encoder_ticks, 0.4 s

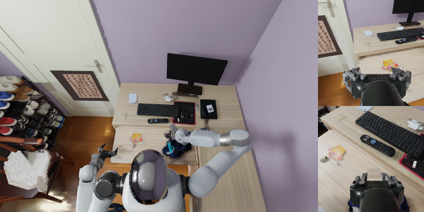R joints 22 42 -89 119 106 -23 36, 444 -76 136, 43 32 -84, 59 -80 0, 43. L joints 128 -72 -75 -137 -28 31 30, 305 346 202, 80 -20 -57, -25 -97 -2, 102. Camera -100 -45 1422, 53 3 -85, 2 -100 -2
2298,2527,1034,3398,3254,1787,2454,43,3504,1223,1195,494,1735,2398,2394,102

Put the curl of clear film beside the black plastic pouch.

2321,2410,1005,3420,3207,1775,2406,33,3504,1223,1195,494,1735,2398,2394,102
